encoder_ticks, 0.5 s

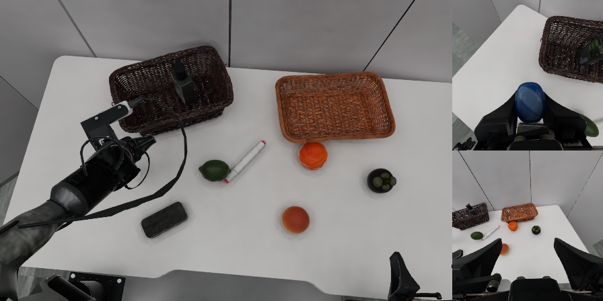R joints 1 1 -28 -1 59 7, 117 -302 280, 88 3 -48, -1 -100 -9, 100. L joints -24 85 -46 36 48 -84, 300 280 159, 38 31 -87, 61 -80 -2, 34. Camera 69 21 855, 35 3 -94, 9 -100 0
2065,2056,1725,2031,2724,2132,100,1775,3017,1522,2456,2590,1087,34

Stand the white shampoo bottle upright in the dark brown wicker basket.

2065,2056,1725,2031,2724,2132,100,1779,2943,1417,2387,2713,1226,0
